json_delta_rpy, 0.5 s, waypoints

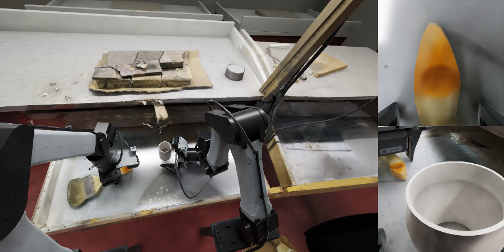R 316 -16 32, 28 93 -26, 96 -29 -1, 98. L 275 187 13, -1 1 -100, -97 -25 1, 69. Camera 45 0 629, 55 -20 -81, -20 -97 10

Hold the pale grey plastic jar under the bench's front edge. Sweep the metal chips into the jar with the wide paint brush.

{"right": {"position": {"x": 4.7, "y": -2.3, "z": -1.1}, "rotation": {"roll": -0.6, "pitch": 0.2, "yaw": -1.7}}, "left": {"position": {"x": -1.5, "y": 2.1, "z": -2.2}, "rotation": {"roll": 0.0, "pitch": 0.4, "yaw": 0.3}, "grip": 0.70}}
